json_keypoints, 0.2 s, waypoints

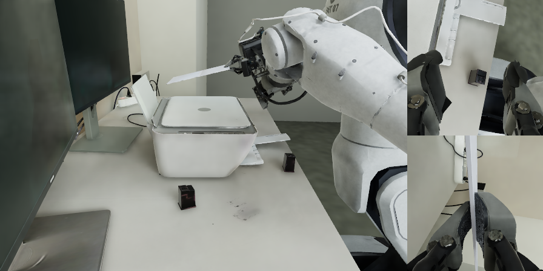R 354 -657 223, 97 0 -24, 24 -1 97, 3. L 246 -14 235, -3 -82 -57, -91 -21 35, 52. Camera 384 705 393, 5 -93 -36, -100 -6 1
{"right": {"points": [237.9, -657.1, 251.6, 351.6, -657.1, 211.7, 357.1, -657.4, 233.9]}, "left": {"points": [249.0, 84.9, 303.0, 213.0, -21.7, 247.8, 278.7, -6.2, 222.3]}}

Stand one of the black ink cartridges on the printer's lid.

{"right": {"points": [231.7, -694.4, 226.6, 344.0, -704.3, 184.0, 349.4, -704.9, 203.3]}, "left": {"points": [213.0, 69.3, 287.6, 169.8, -24.6, 216.6, 240.4, -16.2, 200.0]}}
